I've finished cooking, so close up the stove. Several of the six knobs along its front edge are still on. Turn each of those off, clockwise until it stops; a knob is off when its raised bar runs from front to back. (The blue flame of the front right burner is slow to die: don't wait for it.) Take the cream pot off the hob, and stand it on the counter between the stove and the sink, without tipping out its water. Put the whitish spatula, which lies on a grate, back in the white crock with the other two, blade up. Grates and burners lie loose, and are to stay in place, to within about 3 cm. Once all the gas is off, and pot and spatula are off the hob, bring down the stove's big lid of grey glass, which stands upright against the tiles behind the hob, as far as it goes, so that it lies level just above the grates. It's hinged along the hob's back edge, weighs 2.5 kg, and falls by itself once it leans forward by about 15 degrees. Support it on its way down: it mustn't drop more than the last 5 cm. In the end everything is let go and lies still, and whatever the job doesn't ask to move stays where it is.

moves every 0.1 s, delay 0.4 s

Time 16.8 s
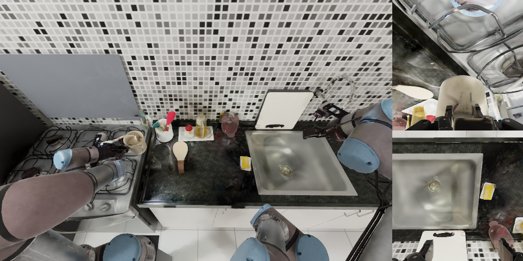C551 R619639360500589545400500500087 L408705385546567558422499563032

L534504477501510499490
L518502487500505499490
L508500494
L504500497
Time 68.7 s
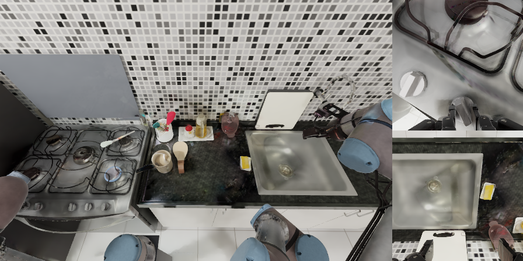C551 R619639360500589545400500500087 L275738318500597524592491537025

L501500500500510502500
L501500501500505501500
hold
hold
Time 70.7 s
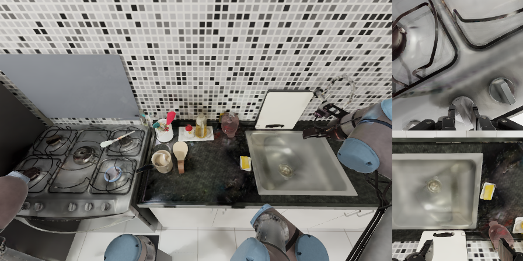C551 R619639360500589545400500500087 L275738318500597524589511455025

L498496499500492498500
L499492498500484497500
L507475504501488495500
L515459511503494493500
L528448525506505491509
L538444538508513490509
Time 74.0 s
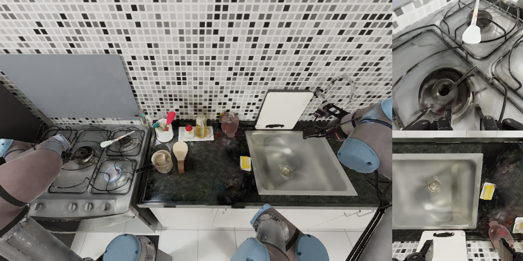C551 R619639360500589545400500500087 L325722389530588537574503433033

L585502548502511494500
L564502534501508495500
L542502521501505497500
L523502511500503498500
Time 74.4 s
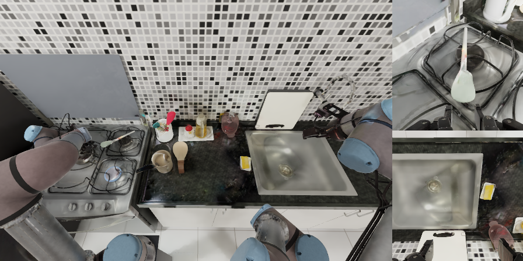C551 R619639360500589545400500500087 L350722408540584537566502425033

L512502505
L506502502
L503502501
L502502500
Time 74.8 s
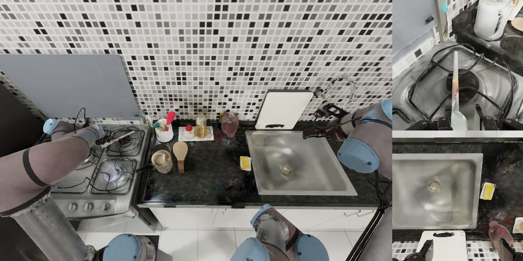C551 R619639360500589545400500500087 L363722416545582535562501421033

hold
hold
hold
hold
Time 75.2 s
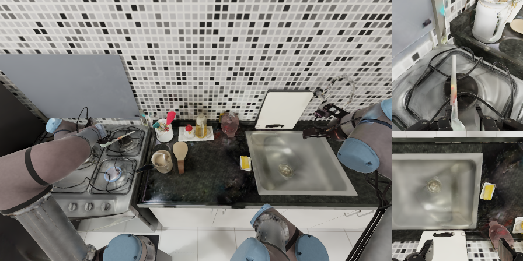C551 R619639360500589545400500500087 L366722417545582535561500421033

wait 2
L499504504
L499508507
L499510509
L500512510500499500500
L501512510
L501512510
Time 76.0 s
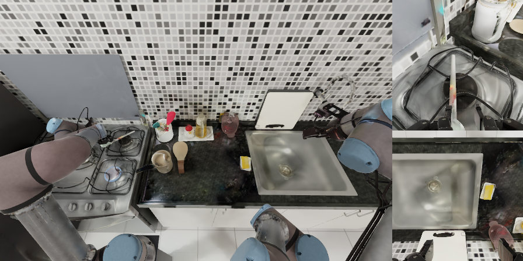C551 R619639360500589545400500500087 L366723417546582534561500420033

L501511509
L501510508
L501510507
L501509506
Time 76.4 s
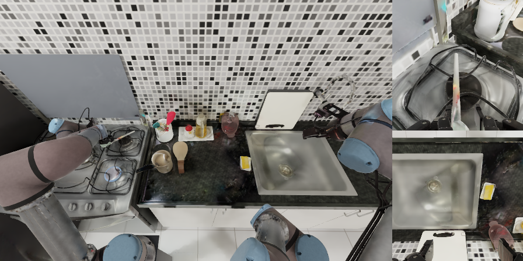C551 R619639360500589545400500500087 L366726419546582535561500421033

L501509505
L501508505500499500500
L501508504
L501506503
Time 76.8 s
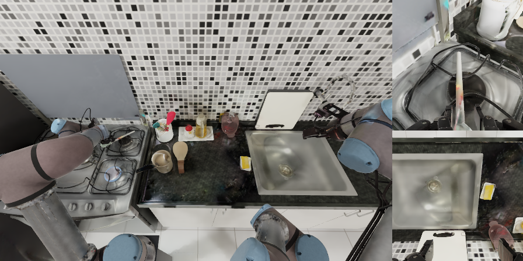C551 R619639360500589545400500500087 L366728421545582535561499421033

L501506503
L501505502
L501505502
L501505501
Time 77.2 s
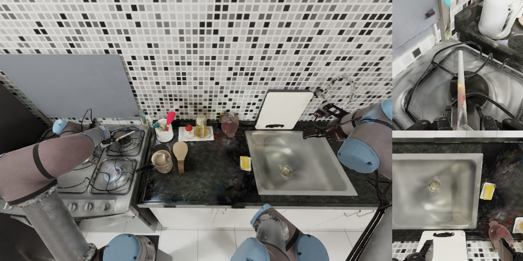C551 R619639360500589545400500500087 L366730422545582535562499421033

L501505501
L501505501
L501505501
L501505501
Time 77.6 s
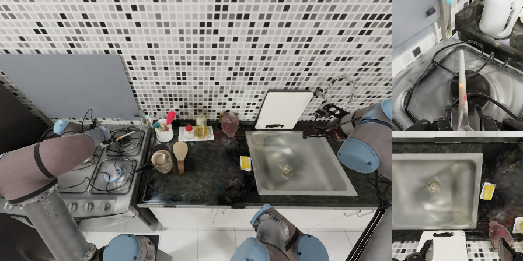C551 R619639360500589545400500500087 L366731422545582535562499421033

L501505500
L501504500
L502504500
L502505500
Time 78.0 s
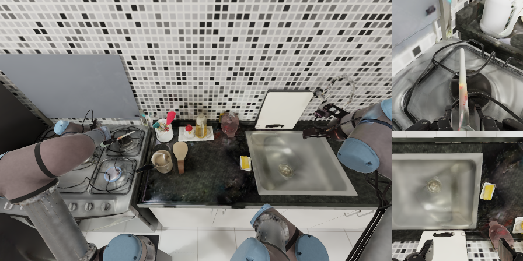C551 R619639360500589545400500500087 L366732423545582535562500421033

L502505500
L501504500500500500467
L501503500500500500467
L501502500500500500467
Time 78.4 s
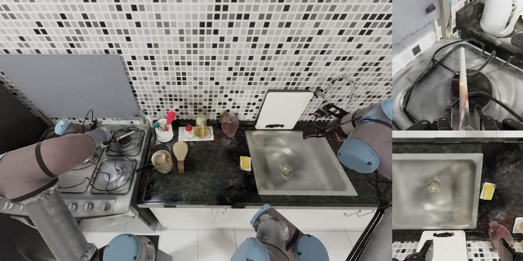C551 R619639360500589545400500500087 L366733423545582535562500421033

hold
L501501500500500500479
L501501500500500500488
L501501500500500500488
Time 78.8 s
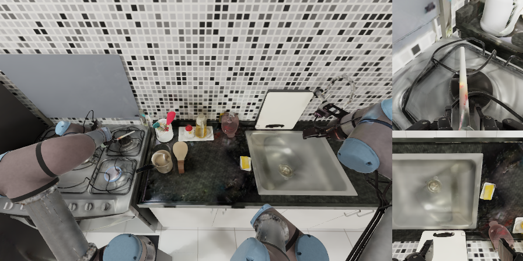C551 R619639360500589545400500500087 L366734423545582535562500421022

L501501500500500500488
hold
hold
hold
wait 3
